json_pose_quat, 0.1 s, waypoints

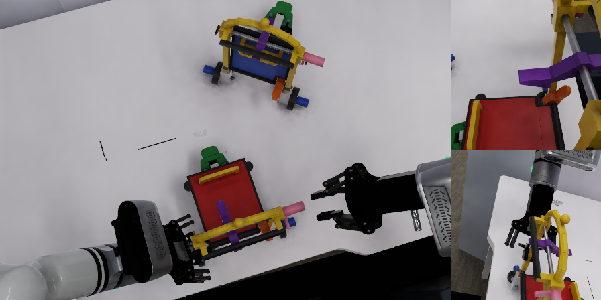R 245 -113 233, 17 74 -65, 96 3 28, 24. L 248 64 118, 4 -66 -75, -100 -5 0, 10. Camera 163 50 978, 25 -7 -97, -27 -96 0
{"right": {"position": [0.245, -0.113, 0.233], "rotation": [0.193, -0.590, -0.691, -0.370], "gripper": 0.024}, "left": {"position": [0.248, 0.064, 0.118], "rotation": [0.241, 0.678, -0.645, 0.256], "gripper": 0.010}}

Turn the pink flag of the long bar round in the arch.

{"right": {"position": [0.258, -0.118, 0.230], "rotation": [0.352, -0.633, -0.622, -0.297], "gripper": 0.025}, "left": {"position": [0.248, 0.063, 0.118], "rotation": [0.244, 0.678, -0.644, 0.258], "gripper": 0.000}}
